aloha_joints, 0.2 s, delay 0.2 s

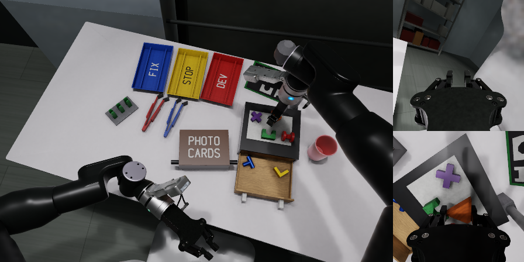R joints 94 19 -108 -55 35 56 63, 539 -162 109, 0 0 -100, 89 -46 0, 36. L joints -20 53 60 -115 -52 14 -59, 131 -48 167, -44 -90 -1, -80 39 46, 20. Camera 151 -11 855, 36 9 -93, 24 -97 0
[-0.348, 0.933, 1.052, -2.008, -0.915, 0.251, -1.032, 0.29, 1.641, 0.325, -1.883, -0.969, 0.618, 0.970, 1.092, 0.54]

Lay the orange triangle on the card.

[-0.348, 0.933, 1.052, -2.008, -0.915, 0.251, -1.032, 0.29, 1.637, 0.304, -1.883, -0.938, 0.620, 0.981, 1.096, 0.00]
